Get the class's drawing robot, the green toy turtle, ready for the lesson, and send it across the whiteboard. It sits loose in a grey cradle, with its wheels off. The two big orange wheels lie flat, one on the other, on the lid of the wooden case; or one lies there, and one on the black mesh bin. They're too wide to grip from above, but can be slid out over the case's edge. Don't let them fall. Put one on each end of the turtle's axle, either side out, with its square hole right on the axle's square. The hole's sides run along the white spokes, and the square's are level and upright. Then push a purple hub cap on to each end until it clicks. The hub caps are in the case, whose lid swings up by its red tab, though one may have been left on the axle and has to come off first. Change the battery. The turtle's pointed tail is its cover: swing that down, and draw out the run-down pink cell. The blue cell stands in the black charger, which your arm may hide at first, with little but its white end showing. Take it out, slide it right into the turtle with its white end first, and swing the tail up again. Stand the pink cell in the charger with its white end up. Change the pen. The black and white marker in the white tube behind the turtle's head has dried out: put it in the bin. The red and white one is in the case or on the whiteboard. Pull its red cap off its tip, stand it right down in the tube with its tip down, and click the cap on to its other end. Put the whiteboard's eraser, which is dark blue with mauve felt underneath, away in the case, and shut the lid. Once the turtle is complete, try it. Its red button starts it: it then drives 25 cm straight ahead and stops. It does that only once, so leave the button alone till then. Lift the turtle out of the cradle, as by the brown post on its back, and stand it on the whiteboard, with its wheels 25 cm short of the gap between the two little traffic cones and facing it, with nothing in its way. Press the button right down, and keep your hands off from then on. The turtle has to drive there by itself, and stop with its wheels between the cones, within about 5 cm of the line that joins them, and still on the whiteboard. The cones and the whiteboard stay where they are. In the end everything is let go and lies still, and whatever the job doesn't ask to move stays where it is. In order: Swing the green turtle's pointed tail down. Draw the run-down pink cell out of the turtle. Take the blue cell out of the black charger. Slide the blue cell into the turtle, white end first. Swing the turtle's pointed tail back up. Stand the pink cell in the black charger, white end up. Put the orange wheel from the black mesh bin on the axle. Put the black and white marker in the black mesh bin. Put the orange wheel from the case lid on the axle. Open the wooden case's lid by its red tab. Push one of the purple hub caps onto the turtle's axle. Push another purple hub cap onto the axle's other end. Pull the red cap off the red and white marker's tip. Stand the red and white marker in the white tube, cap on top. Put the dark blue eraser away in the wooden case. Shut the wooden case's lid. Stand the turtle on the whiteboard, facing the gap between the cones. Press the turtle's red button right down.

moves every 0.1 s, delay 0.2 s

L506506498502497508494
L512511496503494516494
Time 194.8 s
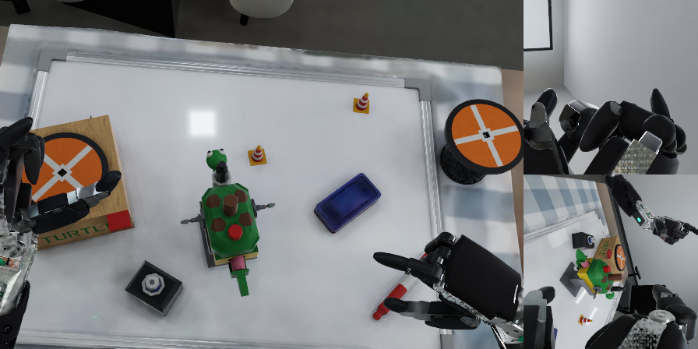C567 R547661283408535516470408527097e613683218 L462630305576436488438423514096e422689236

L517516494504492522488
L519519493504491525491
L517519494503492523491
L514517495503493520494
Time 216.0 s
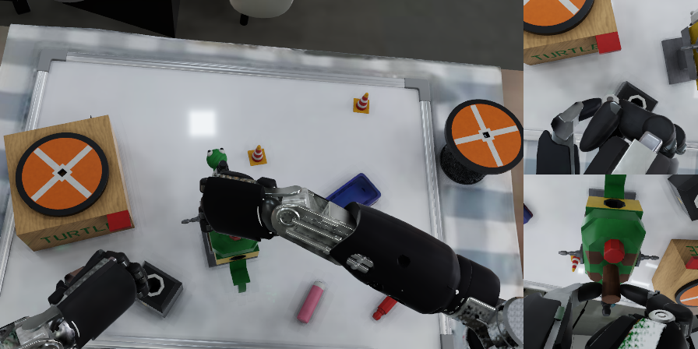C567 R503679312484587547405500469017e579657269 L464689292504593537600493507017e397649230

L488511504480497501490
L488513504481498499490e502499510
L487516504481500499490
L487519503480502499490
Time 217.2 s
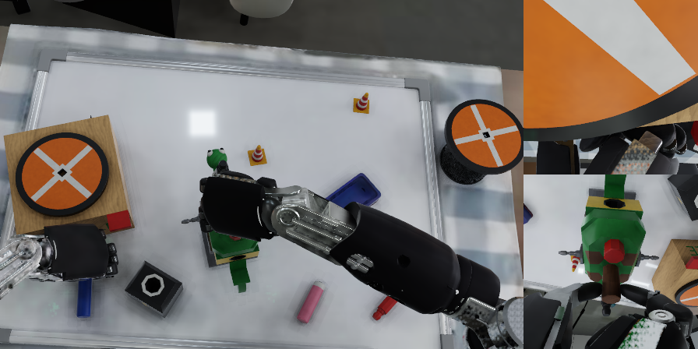C567 R503679312485587547405500469017e579657269 L451715295502594465600500506017e402659240

L500501500500500500520
L500501500500500500520
L500501499500500500513
L499500499500500500505
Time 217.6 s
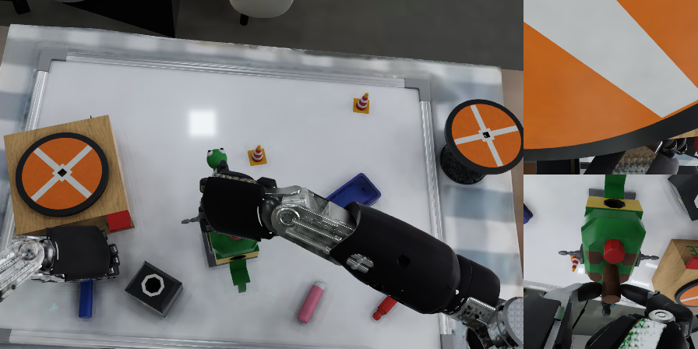C567 R503679312485587547405500469017e579657269 L452716295502594465600500506021e403660240

L499500499
L499501500
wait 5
L500488500
L500475500501500500500
L499479498509500502500
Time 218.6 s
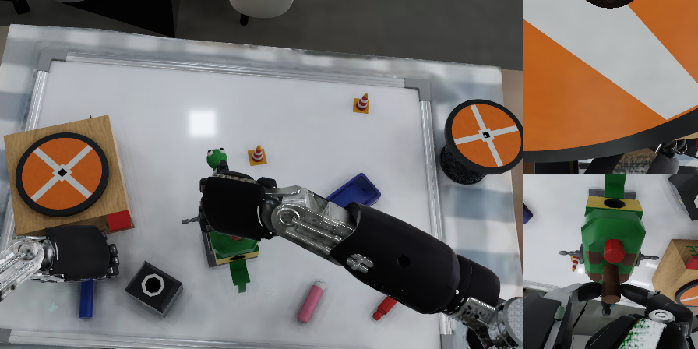C567 R503679312485587547405500469017e579657269 L452715295502594465600500506027e402659240

L499491494516500503500
L500499489516500502500
L499501488515500501500
L499502488515500502500
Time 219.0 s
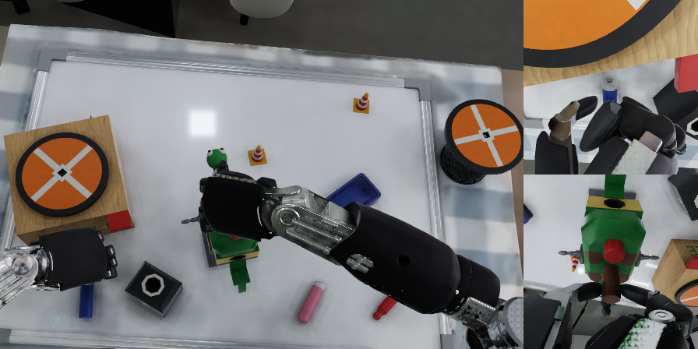C567 R503679312485587547405500469017e579657269 L452709294501598481600500506027e400654236

L499502488515500502500
L500502488515500501500
L500502488515499502500
L500502488515500502500
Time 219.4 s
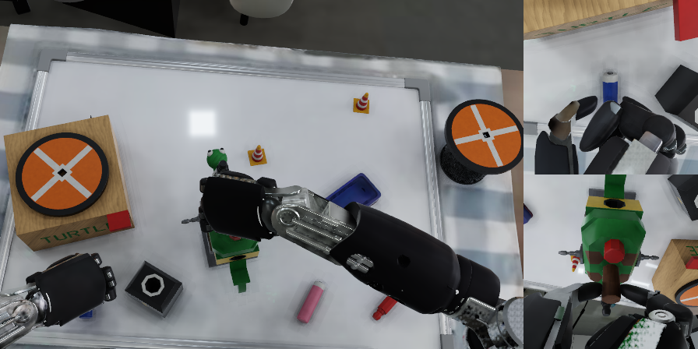C567 R503679312485587547405500469017e579657269 L452709290500600505600500505027e397650229

L500503487516500501500
L500503487516500502500
L501504487515500502500
L501503489514499501500
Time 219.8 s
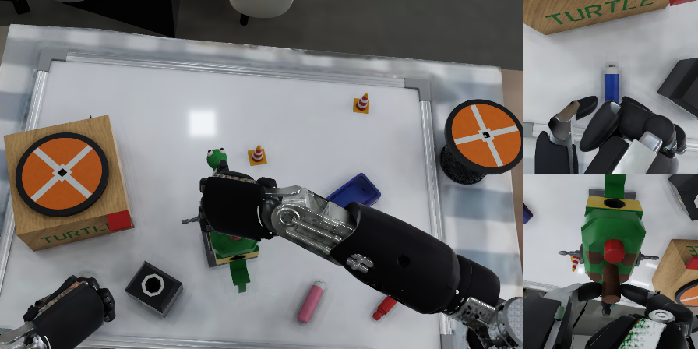C567 R503679312485587547405500469017e579657269 L452709287498596528600500506027e396649224

L501503490512499500500
L501502493506500500500
L500501497
hold
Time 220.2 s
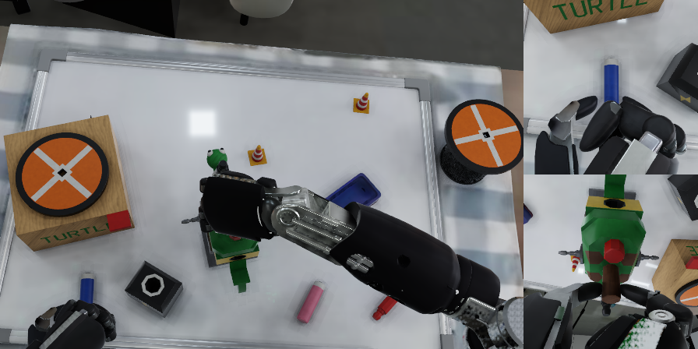C567 R503679312485587547405500469017e579657269 L452710282497587549600500506027e396650220

hold
L500507500500499500500
L501513501500498500500
L501514501
L501513501
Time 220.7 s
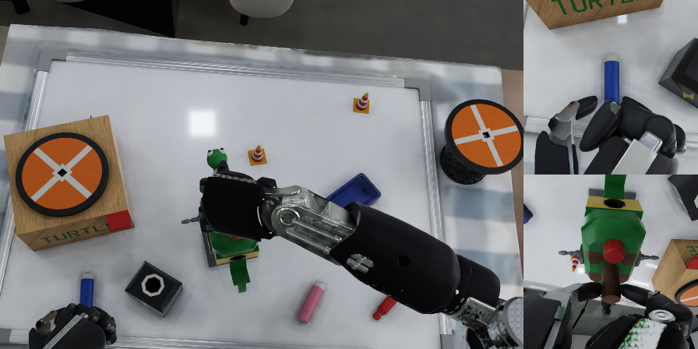C567 R503679312485587547405500469017e579657269 L452712282496587550600501506028e397652219

L501507500
hold
L500500500500500500470
L500500500500500500470
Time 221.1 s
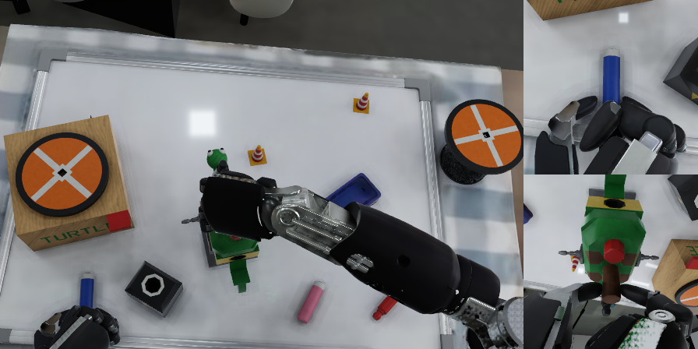C567 R503679312485587547405500469017e579657269 L452716282496587550600500507028e398656219

L500500500500500500487
L500500500500500500487
L500500500500500500487
L500492500
L500484500
L500483501
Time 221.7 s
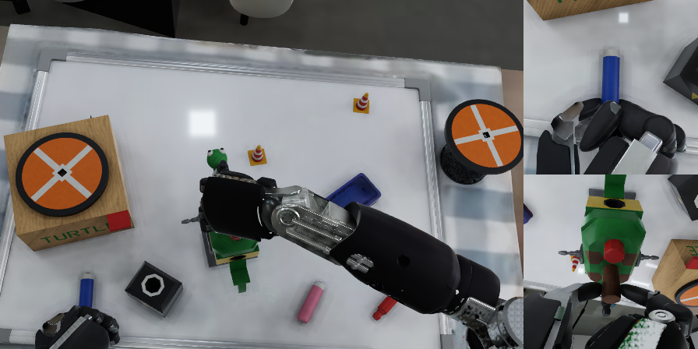C567 R503679312485587547405500469017e579657269 L452716282496587550600500507016e397656219

L499485500
L499491500
L499497500
hold
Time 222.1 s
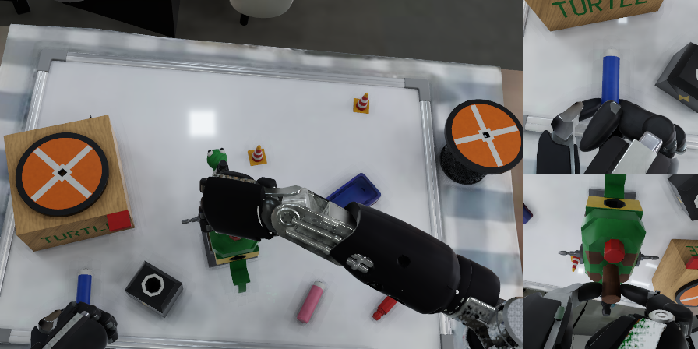C567 R503679312485587547405500469017e579657269 L453710282496587550600500507016e396651219

hold
L510491494502497495490
L520483487504495491490
L526483485505495489490
L527486486504495488490
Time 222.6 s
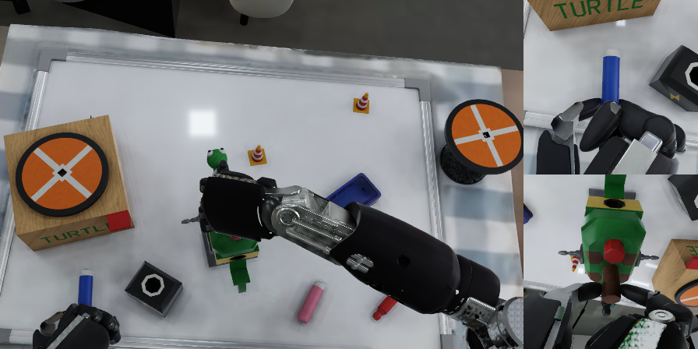C567 R503679312485587547405500469017e579657269 L455706280499586551599496510016e396651219

L530488490504495487490
L531489493504495487490
L533490497504496486490
L534491499504497487490
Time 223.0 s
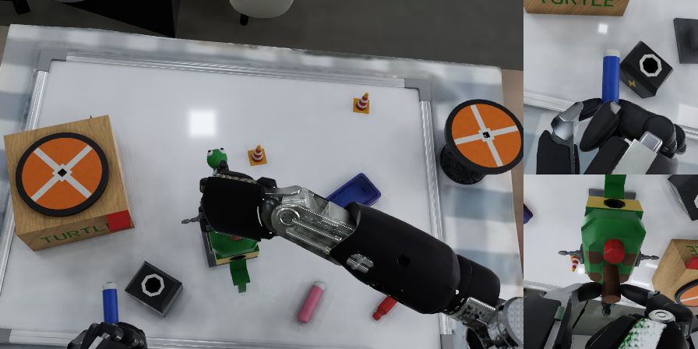C567 R503679312485587547405500469017e579657269 L466701275508582557596478517016e399659215

L535492502504497487490
L536494504503498486490
L535496506503499487490
L535497507503499488490
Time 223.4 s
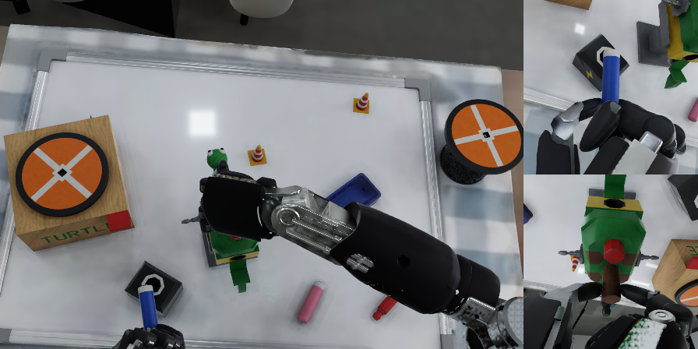C567 R503679312485587547405500469017e579657269 L480698274521577561589460520017e406675214

L536498509502499487490
L536499510502500487490
L536500512502501487490
L537502513502501487490
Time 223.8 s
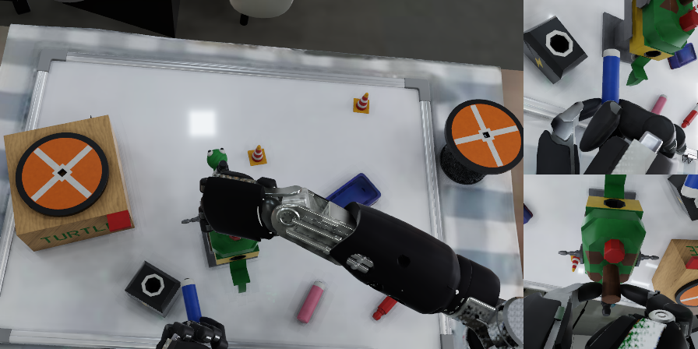C567 R503679312485587547405500469017e579657269 L494697277533570563580444520017e418689217

L531502512502501489490
L526502511501501491490
L514501506501501495490
L505499502
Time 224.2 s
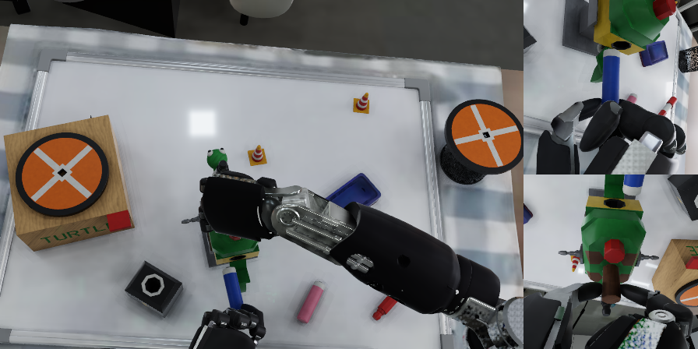C567 R503679312485587547405500469017e579657269 L507698281544563564570431519017e429697221

hold
hold
L500500503
L499501506
L498501508
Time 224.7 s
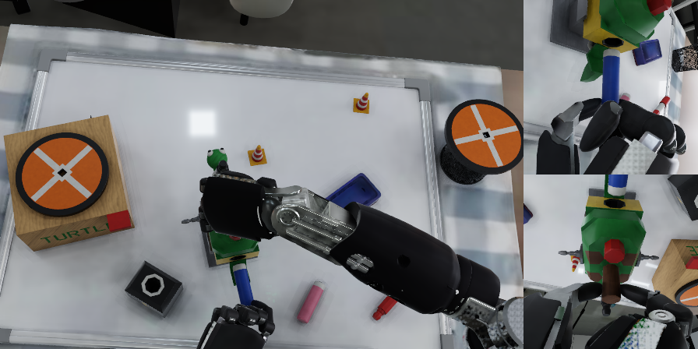C567 R503679312485587547405500469017e579657269 L510698283547561564568429518017e431698223

L498500508
L498499507
L498500507
L498501505
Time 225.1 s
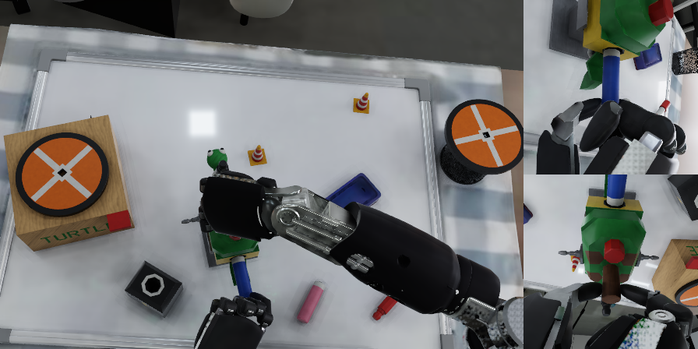C567 R503679312485587547405500469017e579657269 L509698285547561564568429518017e431698224

L499501502
hold
hold
L498501507
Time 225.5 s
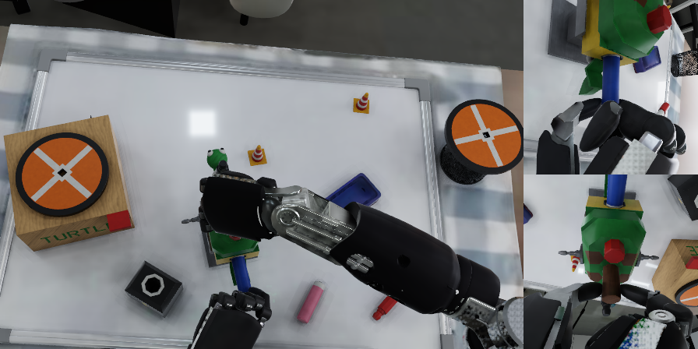C567 R503679312485587547405500469017e579657269 L509698287547560564568429518017e431698225

L496501514
L495501517
L495501517
L496501515
L496501512
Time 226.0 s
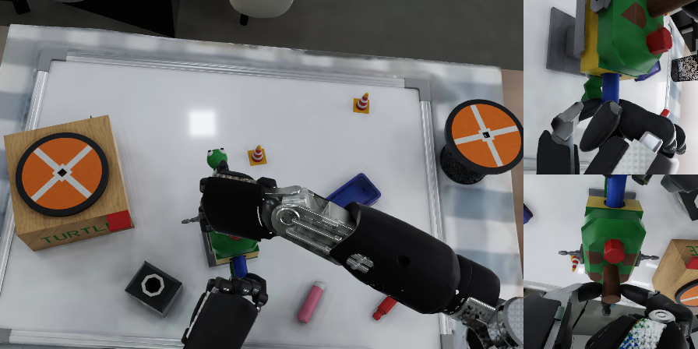C567 R503679312485587547405500469017e579657269 L508698291547560564568428518017e431698227

L498501506
L499501502
L499501501500500500518
L499501501500500500518
